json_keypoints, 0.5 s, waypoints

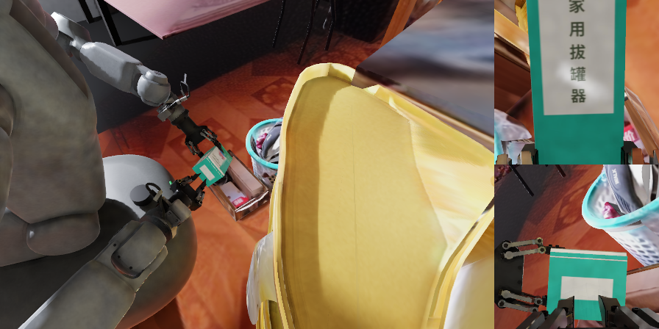R 282 -46 328, 58 68 -43, 40 -71 -58, 21. L 361 69 256, 42 -56 -72, -82 12 -57, 59. Camera 224 -483 918, 26 56 -78, 91 -42 0
{"right": {"points": [212.0, -128.4, 379.8, 274.0, -31.8, 339.3, 290.4, -60.6, 315.9]}, "left": {"points": [311.0, 135.3, 341.9, 328.7, 73.4, 233.2, 393.2, 63.9, 277.9]}}

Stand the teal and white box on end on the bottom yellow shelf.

{"right": {"points": [172.3, -163.0, 325.8, 260.0, -64.3, 315.7, 282.7, -154.3, 253.2]}, "left": {"points": [328.0, 49.2, 305.6, 334.7, -34.9, 218.0, 372.8, -31.8, 226.8]}}
